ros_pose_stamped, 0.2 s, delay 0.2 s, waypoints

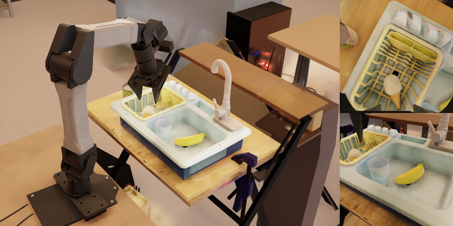R 306 104 127, 31 15 -94, 46 -89 1, 55. Camera -317 -825 826, 50 66 -56, 80 -61 0
pose: {position: {x: 0.3057, y: 0.1043, z: 0.1269}, orientation: {x: -0.957, y: -0.232, z: -0.171, w: 0.035}}
gripper: {position: 0.0548}

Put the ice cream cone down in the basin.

pose: {position: {x: 0.3017, y: 0.1126, z: 0.1262}, orientation: {x: -0.949, y: -0.260, z: -0.170, w: 0.047}}
gripper: {position: 0.0550}
